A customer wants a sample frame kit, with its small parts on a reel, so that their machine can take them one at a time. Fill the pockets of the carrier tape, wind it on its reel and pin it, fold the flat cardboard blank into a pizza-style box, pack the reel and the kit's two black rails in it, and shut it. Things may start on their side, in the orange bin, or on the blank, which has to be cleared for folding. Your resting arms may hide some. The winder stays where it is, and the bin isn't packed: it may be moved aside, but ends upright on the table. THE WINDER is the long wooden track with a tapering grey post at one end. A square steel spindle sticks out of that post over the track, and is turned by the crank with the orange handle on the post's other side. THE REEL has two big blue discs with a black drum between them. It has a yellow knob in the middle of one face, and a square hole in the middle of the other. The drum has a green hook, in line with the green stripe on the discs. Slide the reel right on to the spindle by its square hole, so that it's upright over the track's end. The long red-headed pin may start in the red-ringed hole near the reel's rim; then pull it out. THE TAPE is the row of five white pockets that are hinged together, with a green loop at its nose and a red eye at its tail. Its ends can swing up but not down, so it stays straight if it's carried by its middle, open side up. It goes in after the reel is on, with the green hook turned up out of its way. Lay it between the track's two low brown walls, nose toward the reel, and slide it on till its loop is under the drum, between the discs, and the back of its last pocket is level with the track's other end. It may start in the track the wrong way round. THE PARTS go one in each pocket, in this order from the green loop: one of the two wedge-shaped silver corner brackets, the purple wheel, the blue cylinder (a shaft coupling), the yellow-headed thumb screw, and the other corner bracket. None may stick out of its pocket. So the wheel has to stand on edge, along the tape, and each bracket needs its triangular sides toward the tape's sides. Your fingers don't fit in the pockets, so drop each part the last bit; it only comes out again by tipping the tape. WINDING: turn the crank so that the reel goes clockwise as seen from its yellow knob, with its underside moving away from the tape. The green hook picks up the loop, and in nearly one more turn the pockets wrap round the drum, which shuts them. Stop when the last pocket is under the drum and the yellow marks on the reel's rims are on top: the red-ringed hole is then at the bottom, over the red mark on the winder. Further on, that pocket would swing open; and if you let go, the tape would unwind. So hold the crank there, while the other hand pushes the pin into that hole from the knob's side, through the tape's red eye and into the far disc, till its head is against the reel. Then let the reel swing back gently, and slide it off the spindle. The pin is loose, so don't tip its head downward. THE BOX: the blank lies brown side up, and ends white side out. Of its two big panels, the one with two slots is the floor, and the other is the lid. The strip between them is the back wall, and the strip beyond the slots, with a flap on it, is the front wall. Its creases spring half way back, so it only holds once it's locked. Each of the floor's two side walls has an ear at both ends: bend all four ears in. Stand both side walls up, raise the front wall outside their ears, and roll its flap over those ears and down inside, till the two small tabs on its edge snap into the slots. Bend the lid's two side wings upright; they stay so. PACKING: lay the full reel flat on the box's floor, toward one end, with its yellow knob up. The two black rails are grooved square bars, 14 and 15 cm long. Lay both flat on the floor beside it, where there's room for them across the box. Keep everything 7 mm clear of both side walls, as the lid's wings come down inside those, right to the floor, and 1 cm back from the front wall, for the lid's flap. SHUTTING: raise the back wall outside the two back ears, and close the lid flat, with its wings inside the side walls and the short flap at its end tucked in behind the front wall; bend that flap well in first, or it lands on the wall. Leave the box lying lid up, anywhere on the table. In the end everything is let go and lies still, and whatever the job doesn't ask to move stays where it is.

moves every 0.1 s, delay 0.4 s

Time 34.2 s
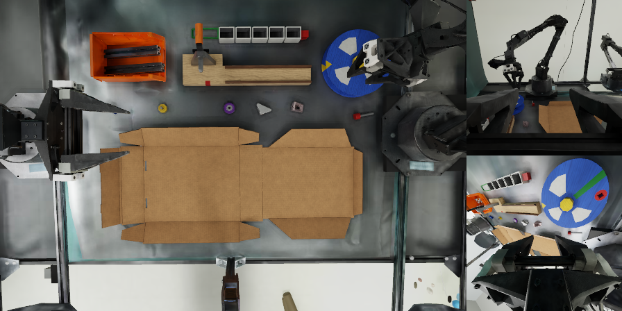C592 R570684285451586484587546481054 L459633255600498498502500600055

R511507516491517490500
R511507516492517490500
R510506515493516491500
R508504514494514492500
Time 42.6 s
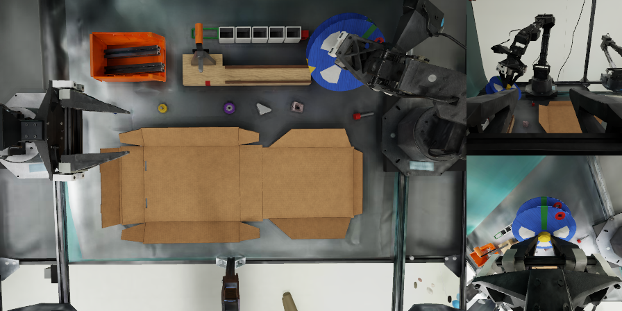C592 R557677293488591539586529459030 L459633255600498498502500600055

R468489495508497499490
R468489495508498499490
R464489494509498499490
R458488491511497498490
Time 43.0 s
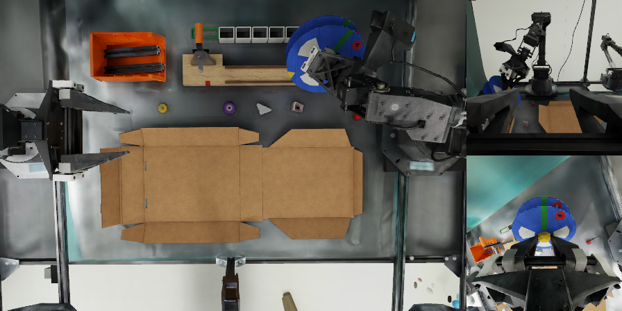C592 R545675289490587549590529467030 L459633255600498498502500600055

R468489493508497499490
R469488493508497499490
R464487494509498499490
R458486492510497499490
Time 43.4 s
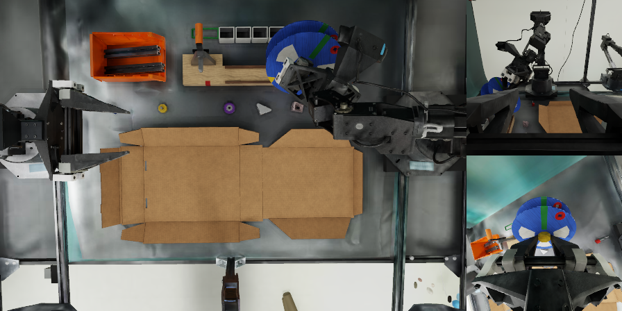C592 R534674286492582556592527472030 L459633255600498498502500600055

R469487493507497500490
R469487493508498500490
R464486493509498499490
R458486490511497499490
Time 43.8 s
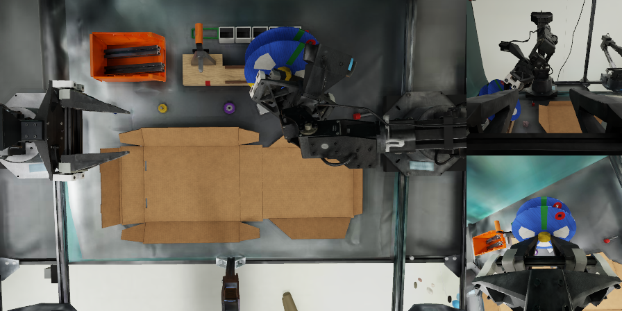C592 R525673284494578562594525477030 L459633255600498498502500600055

R469486492508497500490
R470488493509497499490
R465489494512497498490
R463491492513496497490
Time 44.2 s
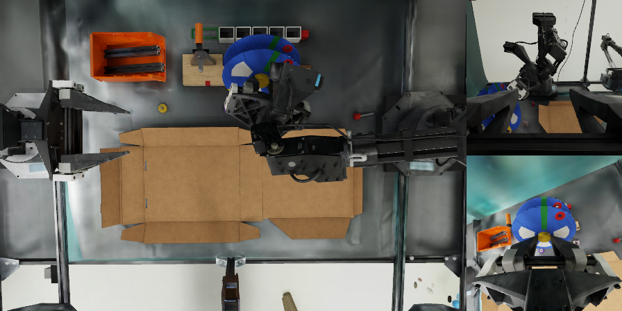C592 R512672280495572569596523483030 L459633255600498498502500600055

R464495490515496495490
R464499491518496494490
R467503492520496493490
R470505494520496493490
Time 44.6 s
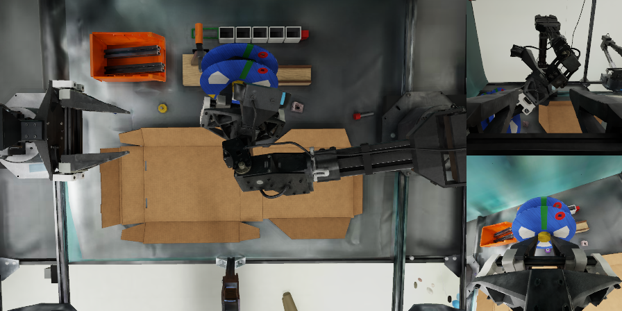C592 R502673277497565576598518489030 L459633255600498498502500600055

R480497497514497497490
R484496499511498499490
R486495501510499499490
R486498501510498499490
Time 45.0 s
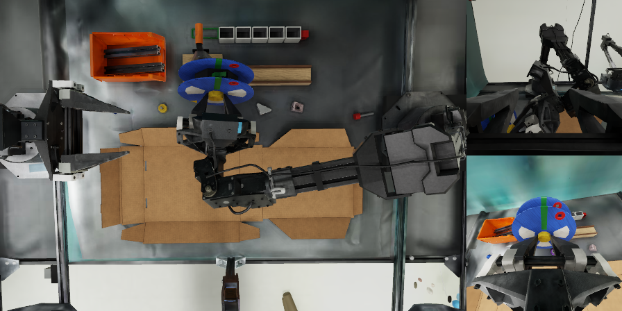C592 R492679274499550586600507496030 L459633255600498498502500600055

R489494500507499501490
R492492501504499503490
R494490502503500504490
R495490503502500504490
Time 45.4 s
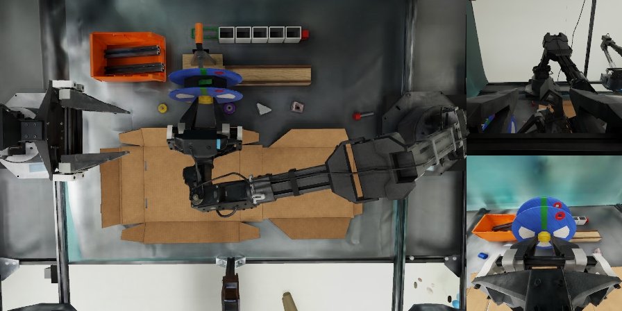C592 R487686274501538593600498500030 L459633255600498498502500600055

R495490503502500505490
R495489504502500505490
R495489505502500505490
R496489505502500505490
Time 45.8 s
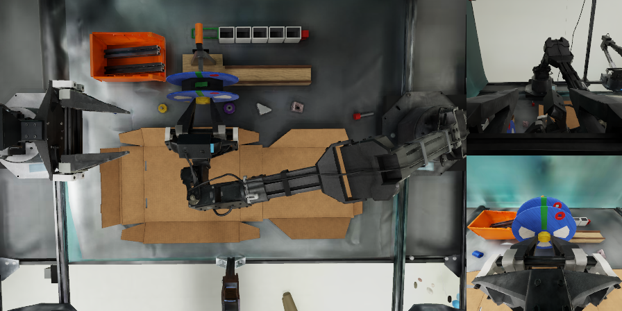C592 R486689274501536593600496501030 L459633255600498498502500600055

R496487504502500505490
R497486504502500505490
R497486504501500505490
R497484504501500505490
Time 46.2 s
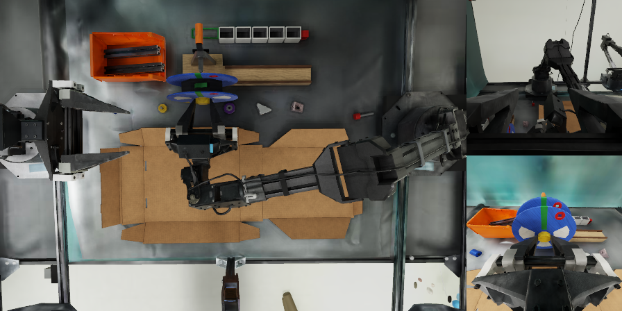C592 R485691274500535594600496501030 L459633255600498498502500600055

R498483504501501504490
R498483504502501504490
R498484504501501504490
R498486503500501504490
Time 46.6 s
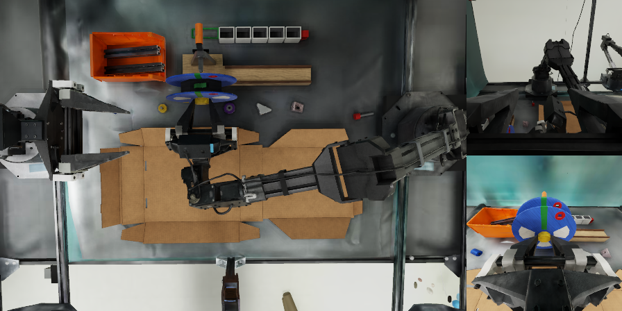C592 R485692274499535594600496502030 L459633255600498498502500600055

R498488502500501503490
R499490501
R499493500
R499497499
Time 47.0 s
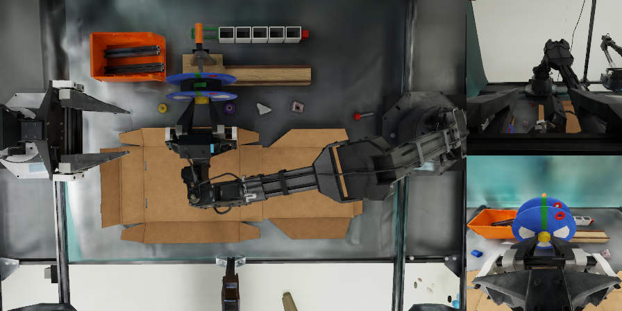C592 R485691274499534594600497502030 L459633255600498498502500600055

hold
hold
hold
hold
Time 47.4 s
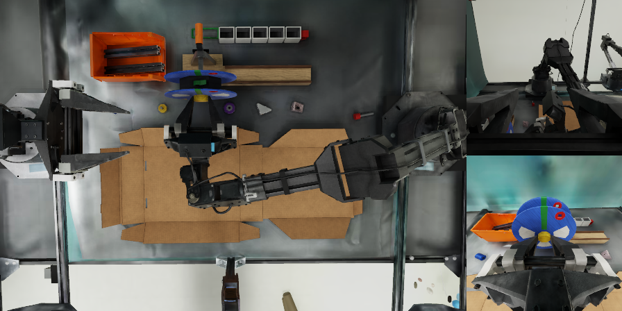C592 R485688275499534594600500501030 L459633255600498498502500600055

R500502502
R500503505501500500490
R501504508
R501504507
R501504505
R502504503
R501504501
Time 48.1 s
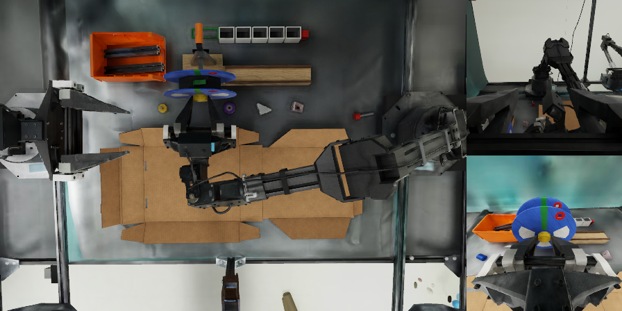C592 R484688276499533594600501501030 L459633255600498498502500600055

R502503501
R502503501
R501502501
hold
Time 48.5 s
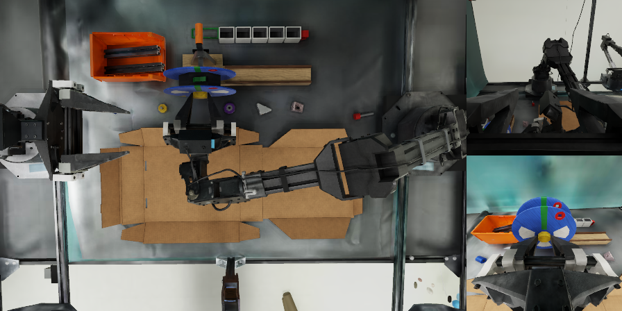C592 R484688277499533594600501501030 L459633255600498498502500600055

R500501503
R500501505
R500500506
R500500507
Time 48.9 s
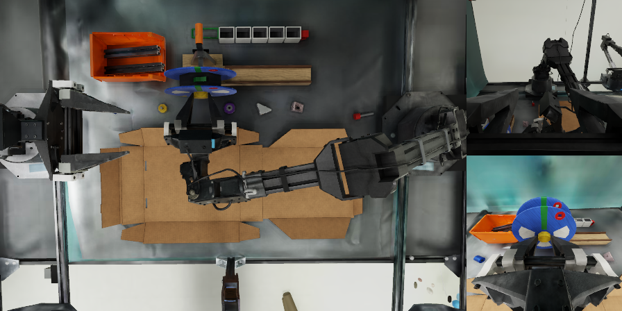C592 R485689277499533594600500501030 L459633255600498498502500600055

R500499507
R500499507
R500499504
R500498502
R500499503
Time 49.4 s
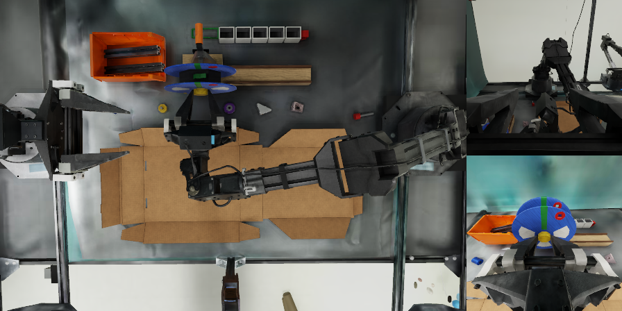C592 R485689279499533594600500501030 L459633255600498498502500600055

R500498503
R500498503
R500498502
R500499502
R500498502
R500499502
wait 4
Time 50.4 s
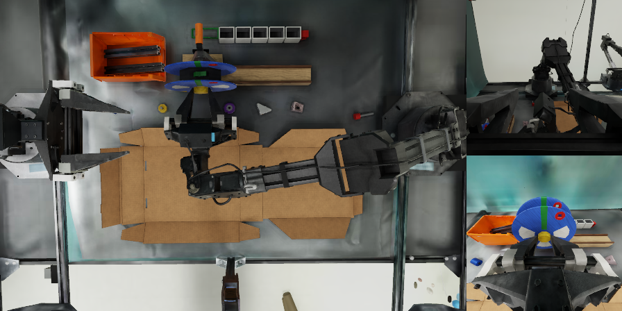C592 R485690280499533594600500501030 L459633255600498498502500600055

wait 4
R501498504
R501498506
R501500510501501500490
R501500513
R502501511501502500490
R503502507
R503502503
R504502503
R505500504
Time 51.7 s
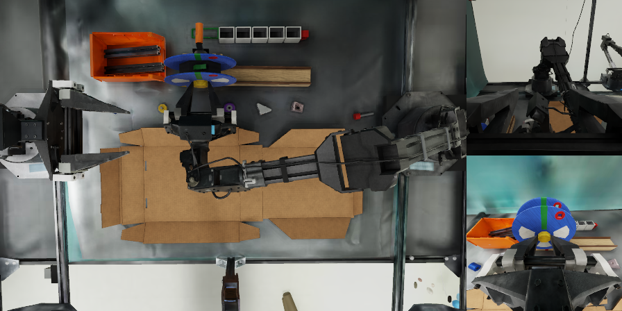C592 R485689284499533594600501500030 L459633255600498498502500600055

R504500505
R503499506
R502499504
R501500503500500500490
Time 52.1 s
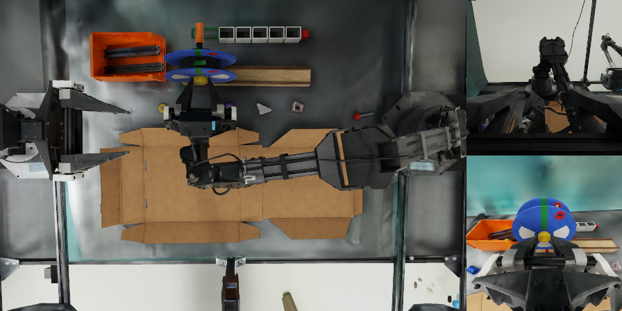C592 R485689285499533595600501501030 L459633255600498498502500600055

R501501503
R501501503
R501501503
R501501503
R501501503
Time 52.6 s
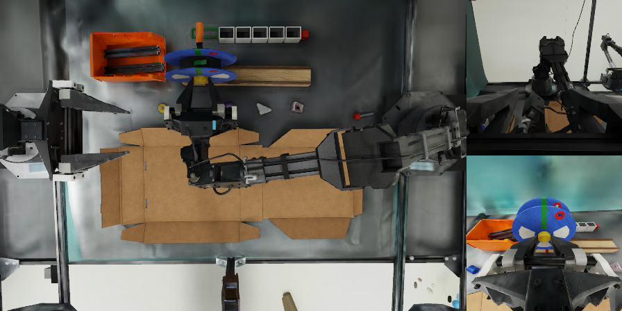C592 R485689285498533594600501501030 L459633255600498498502500600055

R501501503
R501501503
R501501502
R500500501
R500500500
R500500500500500500514
R500500500500500500513
R500500500500500500510
R500504494
R500505493
R500505494
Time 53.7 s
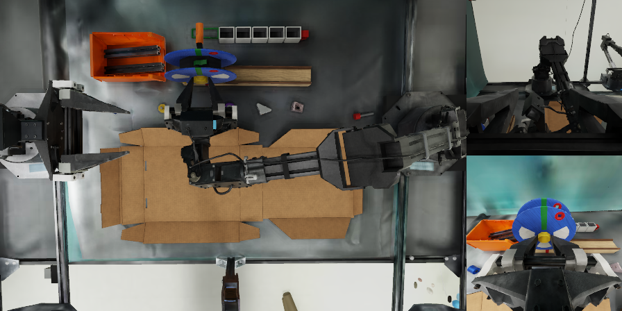C592 R485688287499532595600502501041 L459633255600498498502500600055

R500504499
R501504503
R501504503
R500503502
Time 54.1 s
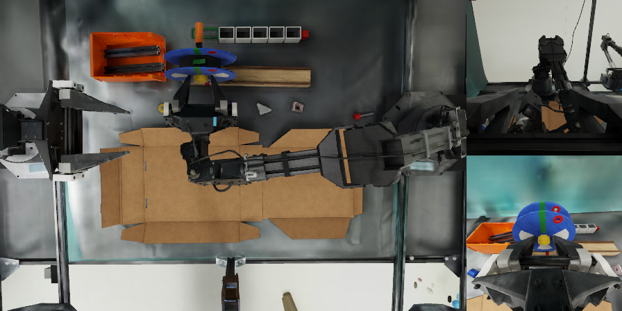C592 R485688287498532595600502501041 L459633255600498498502500600055

R500499487
R500496473
R499494465
R506493462496496496508
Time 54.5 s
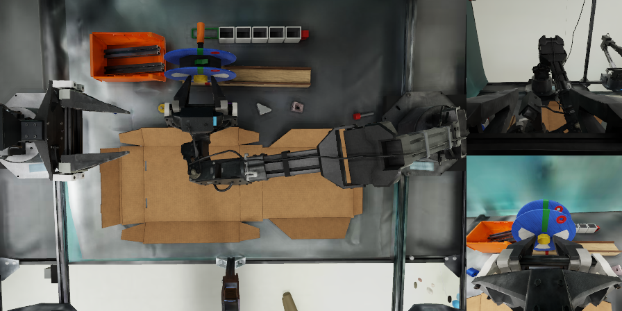C592 R485689287498532595600501502041 L459633255600498498502500600055

R515494462493492492508
R526490476489490488505
R533488489487489486500
R537490497485489485500
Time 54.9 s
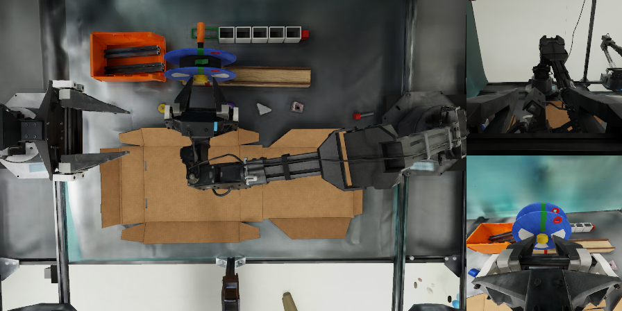C592 R486687283501533595600501499043 L459633255600498498502500600055

R538492501485489484500
R538493503485489484500
R537495503486489484500
R535498505486489485500
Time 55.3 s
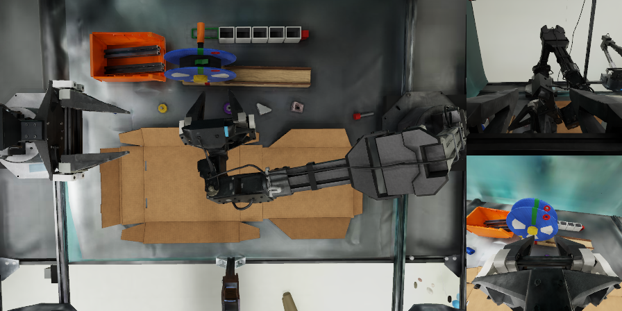C592 R495682277497545589599487510049 L459633255600498498502500600055

R534501507486488486500
R531504511485487487500
R529507514485486487500
R526511516486485488500
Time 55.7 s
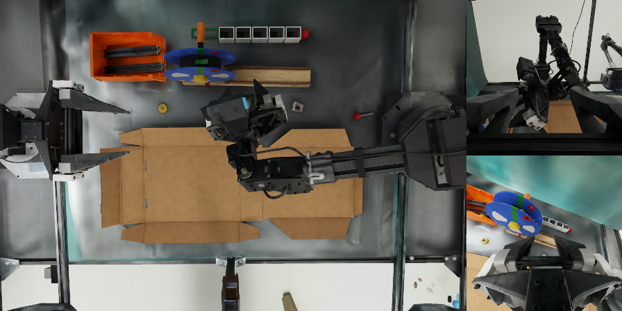C592 R509678281496560580592471526049 L459633255600498498502500600055

R523514518486485489500
R521516520485485489500
R520517521485484490500
R520518521485485490500
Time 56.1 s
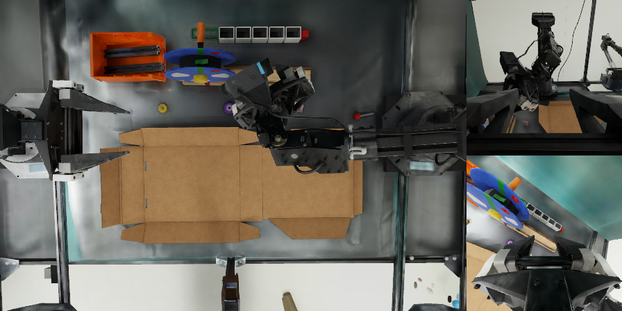C592 R522677288495575566579462549049 L459633255600498498502500600055

R519519521485485490500
R517519520485484490500
R515519520484484491500
R508521518484485492500
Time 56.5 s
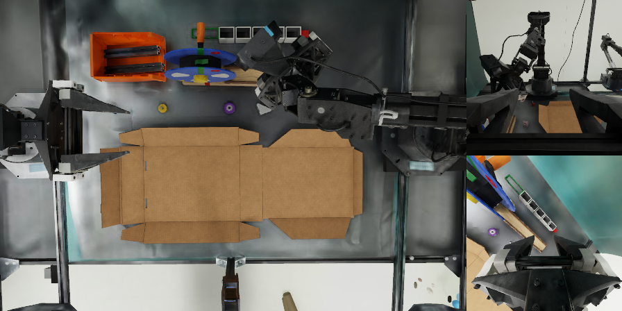C592 R529679296495584553564462567049 L459633255600498498502500600055

R501522517484485493500
R487526514484484494500
R478529512484483494500
R468531508485485495500
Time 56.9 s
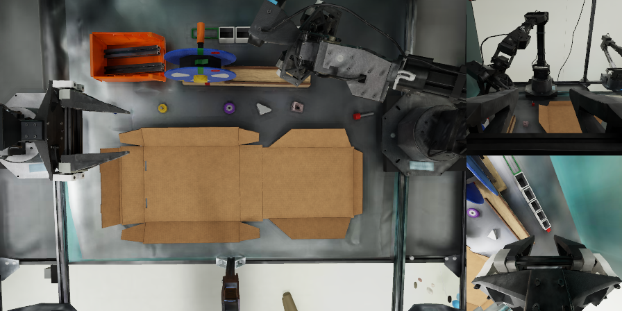C592 R538683307497594535542469586049 L459633255600498498502500600055

R465530505486487497500
R466527501488488498500
R477520497492493499500
R480517497493495499500
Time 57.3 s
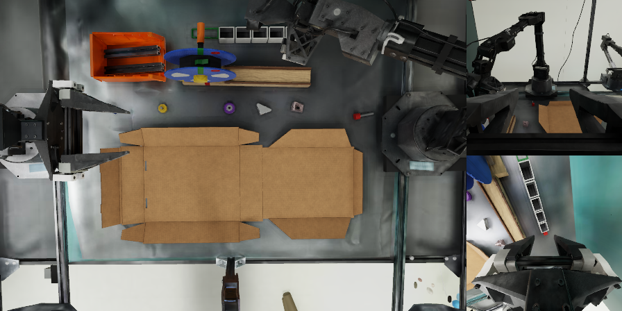C592 R536689313499598521523480595049 L459633255600498498502500600055

R480517497493494499500
R480518497493494499500
R482516497494495499500
R483515496495496500500
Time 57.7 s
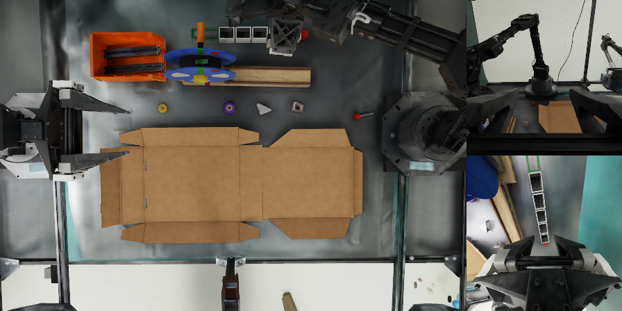C592 R528694316500599510511490599049 L459633255600498498502500600055

R485515496495496500500
R485514496495496500500
R486514496495496499500
R486514495496497499500
